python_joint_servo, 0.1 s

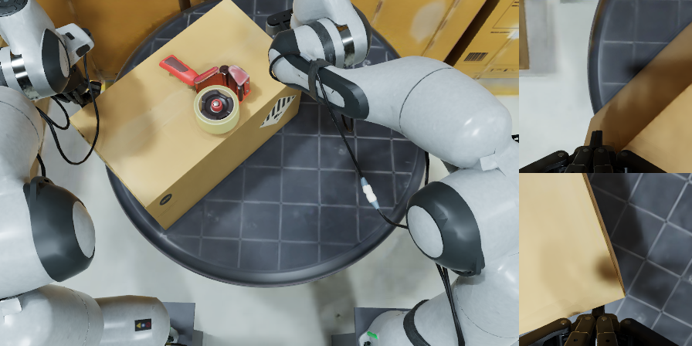R joints 8 17 17 -105 -4 121 1, 576 -58 212, 1 3 -100, 42 -91 -2, 1. L joints 7 0 9 -127 -1 127 16, 507 449 208, 1 -2 -100, 1 -100 2, 0. Camera -15 32 1179, 35 0 -94, 3 -100 1
right.servo_j([0.133, 0.289, 0.294, -1.839, -0.064, 2.120, 0.017])
right.gripper.move(0.001)
left.servo_j([0.119, 0.000, 0.158, -2.220, -0.022, 2.209, 0.272])
left.gripper.move(0.000)

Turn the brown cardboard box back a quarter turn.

right.servo_j([0.153, 0.445, 0.271, -1.621, -0.126, 2.043, 0.017])
left.servo_j([0.098, -0.341, 0.117, -2.585, 0.058, 2.231, 0.165])
